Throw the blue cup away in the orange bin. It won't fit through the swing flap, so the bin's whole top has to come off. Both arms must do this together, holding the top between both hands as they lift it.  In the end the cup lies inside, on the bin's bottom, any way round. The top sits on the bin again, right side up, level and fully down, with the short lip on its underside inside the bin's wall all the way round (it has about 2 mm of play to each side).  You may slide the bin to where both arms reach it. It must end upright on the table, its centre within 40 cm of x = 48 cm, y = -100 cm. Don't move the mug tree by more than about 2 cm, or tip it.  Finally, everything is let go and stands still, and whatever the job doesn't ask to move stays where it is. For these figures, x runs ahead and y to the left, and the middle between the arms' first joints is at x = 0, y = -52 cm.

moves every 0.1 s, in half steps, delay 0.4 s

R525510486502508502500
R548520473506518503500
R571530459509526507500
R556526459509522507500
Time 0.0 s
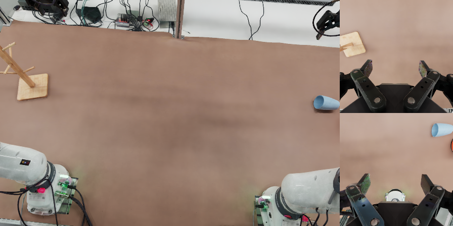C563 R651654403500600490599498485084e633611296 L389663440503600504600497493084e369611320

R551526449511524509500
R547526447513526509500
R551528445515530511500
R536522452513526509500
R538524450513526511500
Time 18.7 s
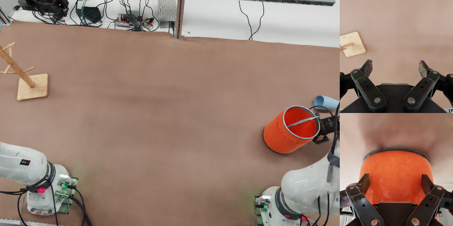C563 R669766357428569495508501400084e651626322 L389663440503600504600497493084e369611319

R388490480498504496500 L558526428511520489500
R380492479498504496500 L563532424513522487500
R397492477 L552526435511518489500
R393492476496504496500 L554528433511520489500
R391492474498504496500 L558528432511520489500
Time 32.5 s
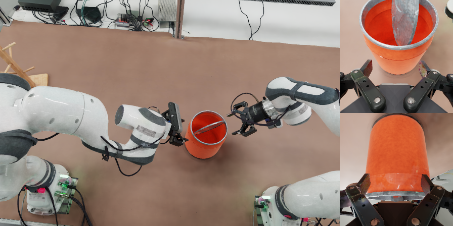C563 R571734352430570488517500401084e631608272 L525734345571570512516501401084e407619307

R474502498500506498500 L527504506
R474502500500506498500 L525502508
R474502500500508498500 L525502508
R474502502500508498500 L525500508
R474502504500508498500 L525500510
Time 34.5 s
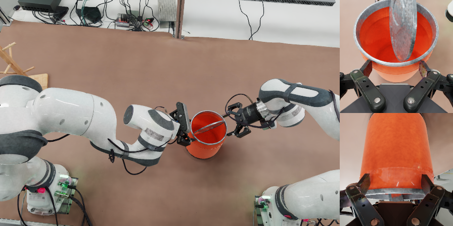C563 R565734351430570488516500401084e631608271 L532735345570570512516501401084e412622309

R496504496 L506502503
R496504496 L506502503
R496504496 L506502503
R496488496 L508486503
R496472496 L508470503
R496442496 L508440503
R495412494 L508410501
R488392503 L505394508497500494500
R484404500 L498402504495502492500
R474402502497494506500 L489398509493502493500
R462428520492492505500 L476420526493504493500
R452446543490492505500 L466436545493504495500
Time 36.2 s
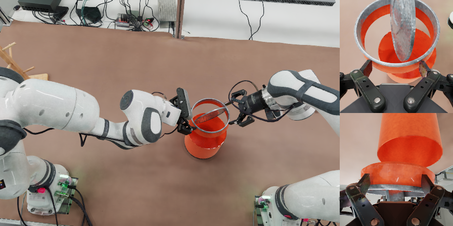C563 R563715360430571495511504401084e633609263 L530718355569571514518502402084e401617312

R445522579490488501500 L455480579502506498500
R449520573490488501500 L459476572502506496500
R449520577492490501500 L459474574502506496500
R449520579492490501500 L459474576502506496500
R455520573492490501500 L465474572500506496500
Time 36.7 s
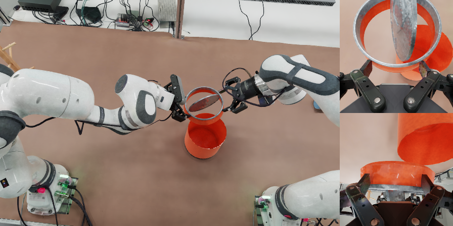C563 R557713374430571494511503401084e628608276 L524719369568572513519500402084e399616315

R455522579492490501500 L465474576502506496500
R455524581492490499500 L465476578501506494500
R459526574494490499500 L469478571501506494500
R463542574494490499500 L471494571499506494500
R465556576494488499500 L474508571499506494500
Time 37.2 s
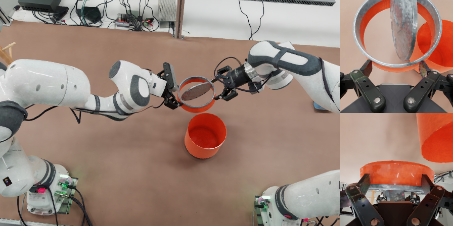C563 R549714389429571494511503401084e623610291 L516720384568572513519500402084e396616318

R474560567494488497500 L482516562500506496500
R480580560494490497500 L487538555500506496500
R485594554494490497500 L493554549501504494500
R490588541494490497500 L499550536501504494500
R494598539498490498500 L503558532499504492500
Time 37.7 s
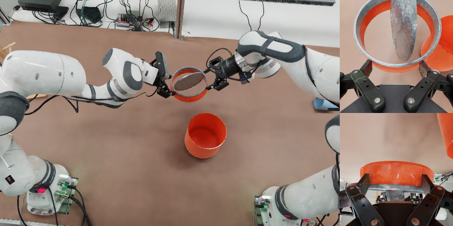C563 R542716402429570493512503401084e619614304 L509722397568572513518500402084e396617323

R495604537500490498500 L505562528499502492500
R499592532500490500500 L508550523499502492500
R497598532500492502500 L508556523501502492500
R497602534502492502500 L506560526501502490500
R499592532502492502500 L508550523501502490500
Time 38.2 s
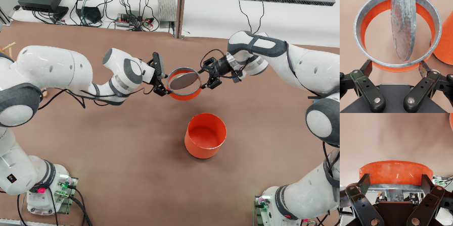C563 R538729409430571491512499401084e614621316 L505735405567573512517500401084e400622330

R499600532502490502500 L506556524501502492500
R499602534502490502500 L506558526501502492500
R501594532502490502500 L508548523501502490500
R501592532502492502500 L508546521501502490500
R503584530502492502500 L510538521501502490500
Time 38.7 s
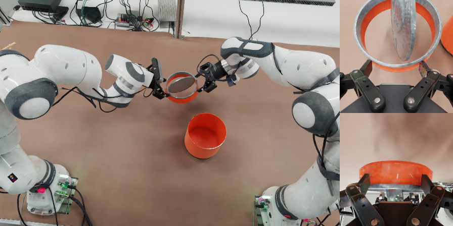C563 R536743413430571490512498401084e611628325 L503749408567573512517500401084e405628337

R505576528502492502500 L510530517501502490500
R506568526502492504500 L511522515503502490500
R508552519504492504500 L513506511503502490500
R510548517504492504500 L513502507503502490500
R511544515504492502500 L514498505503502490500
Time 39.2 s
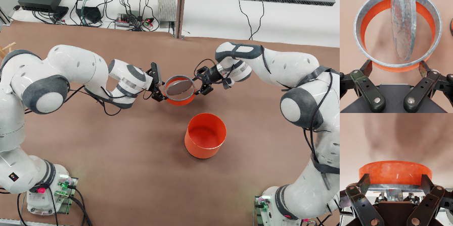C563 R535755416431571490512498401084e609635332 L501761412567574511517500401084e408634343

R511544515502492502500 L513498505503502490500
R511546515502492502500 L513498505503502490500
R511548515502492502500 L513500505503502490500
R511550515502492502500 L511502505503502490500
R513546513504492502500 L513498505503502492500
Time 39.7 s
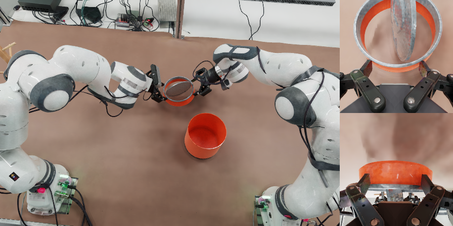C563 R534759418430571490512498401084e607639335 L501766414567574511517500401084e409637346

R515540513504492502500 L512492503503504492500
R515534511504492502500 L514486501503504492500
R515530509502492502500 L514482501503504492500
R515528509502492502500 L512482499503504492500
R515528509502492502500 L512482499503504492500
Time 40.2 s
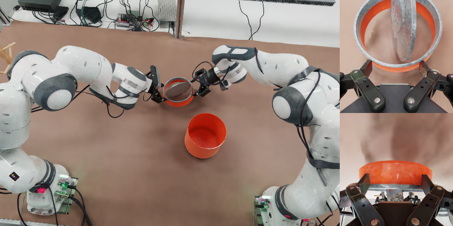C563 R534763419431571490512498401084e607641336 L501769415567573511517499402084e410639347

R515526507502492502500 L512482499503502492500
R511518505500494502500 L510484499501502494500
R506508501 L506488497
L500492496
R500494496 L497496494
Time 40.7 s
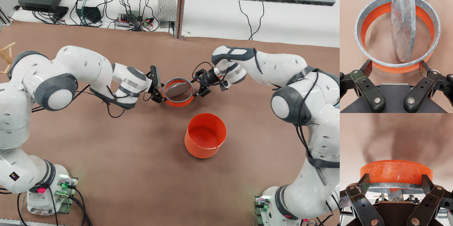C563 R535765420431571490514500401084e607643338 L502768415569572511517500401084e410639348

R499492494 L495498492
R499492494 L495498492
R499494494 L497498492
R499494494 L497498492
R499496494 L497496492
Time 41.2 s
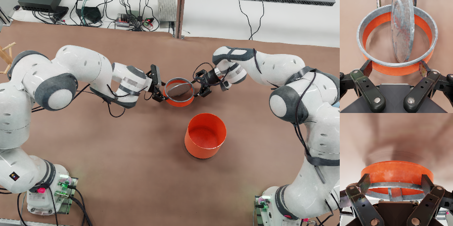C563 R535767421430571489515500401084e607645339 L503767416570570511516500401084e410639348

R500496496 L497496494
R502496496 L497494494
R502496498 L500496496
R502496498
R502496500
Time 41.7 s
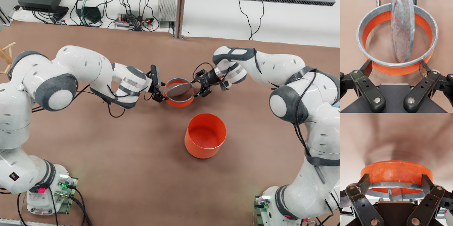C563 R535767421430570488516499401084e607645339 L502767415570571511516500401084e410639347

R502498500
hold
hold
hold
hold
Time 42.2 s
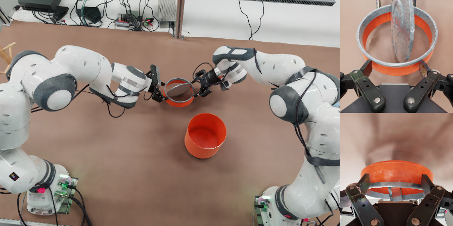C563 R535766420430570488516499401084e607645339 L502766415570571511516500401084e410639347

R505500491 L505502493
R510502483 L511504489
R518506474 L520506480
R525508468 L528508473
R531510463 L533512469
R534512461 L537516466
R536514458 L539520462
R536514456504502504500 L539526462
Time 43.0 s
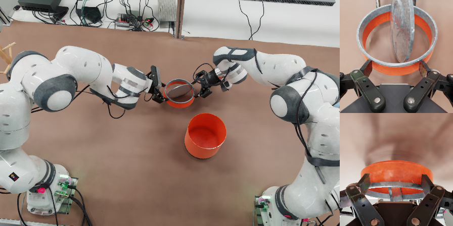C563 R536767418431571487517498401084e608643338 L504767412570571510516499401084e411638346

R538512456505504506500 L539530462
R538510456505504506500 L541534464
R538508460504506504500 L541536466504500504500
R539508462506506503500 L541538470504500504500
R535510467506506503500 L540542476504500504500
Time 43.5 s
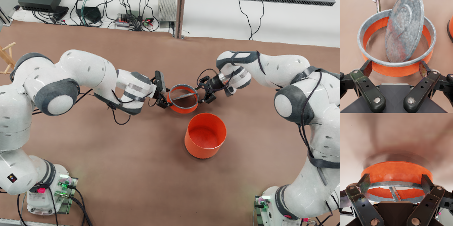C563 R543770410432572485518497402084e609640336 L510767404571570510516498401084e413639343

R535512471506506503500 L538544478504500504500
R530516477506506503500 L533548485505500506500
R525520484506506503500 L529550489505500506500
R517516492506506503500 L522544498505498506500
R510512499504506504500 L515536507504498504500
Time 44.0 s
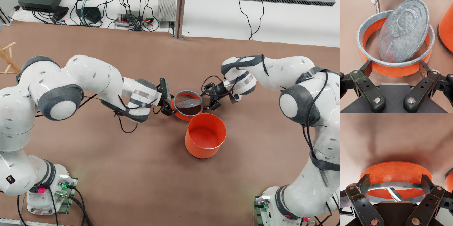C563 R549773401432571485519497402084e611637335 L516770395572569510516497401084e417640341

R515506511504506502500 L501528516504500504500
R520502518504506502500 L490522519504500504500
R538504523504506502500 L480522518504500504500
R555506525504506502500 L470522519
R556476523504504502500 L459522518
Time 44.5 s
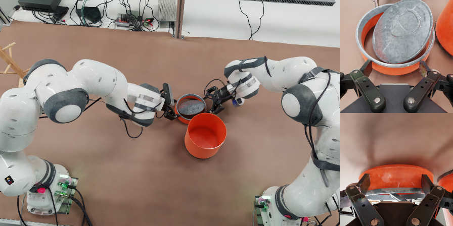C563 R551775399431571485518497402084e612636334 L519773392571570510516498401084e420643341

R552446517504502502500 L449524513
R541430510 L447522509
R543414504 L456516506
R550410497 L466508505
R554422493 L474504506
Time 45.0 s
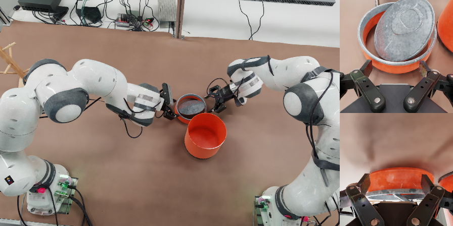C563 R556774402430571487516498401084e614635333 L517774393571570511516499401084e419643341

R577442491499506494500 L476502506e499492492
R596460491499508490500 L477504508e501494492
R606474490499508486500 L476506506
R612482492499508486500 L482506502
R614488491499508486500 L490504499
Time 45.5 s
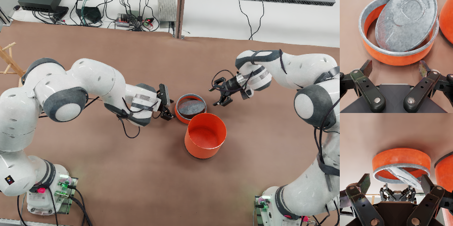C563 R561758404430571488518501402084e618628327 L514776393571569511516499401084e419642341

R616492493499508486500 L496502500
R590494492497506490500
R590494494497506490500
R594494493497506488500
R606494496499506486500
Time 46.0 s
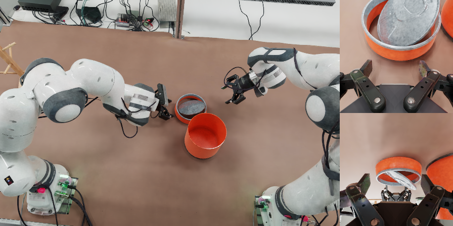C563 R578754404437577491514500401084e621623321 L511776394570570511516500401084e419641340

R586494494499506490500
R590492494499508490500
R594492493499508490500
R606492494499506488500 Le507500491
R588492494499506490500 Le507500491
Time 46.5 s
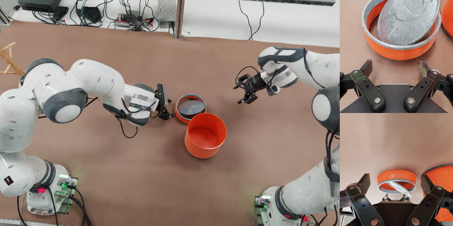C563 R594754404442581491512498401084e625621319 L511776394570570511516500401084e419641340

R590490494499506490500
R592492493499506488500
R602492492499508488500
R584492492499506490500
R588492494499506490500
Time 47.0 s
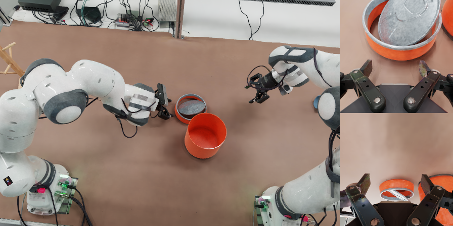C563 R608753404447585493510498401084e627620317 L511776394570570512515501401084e419641340

R594492493499506490500
R604492494501508488500
R586492496501506490500
R588490498501506490500
R592490499501506488500
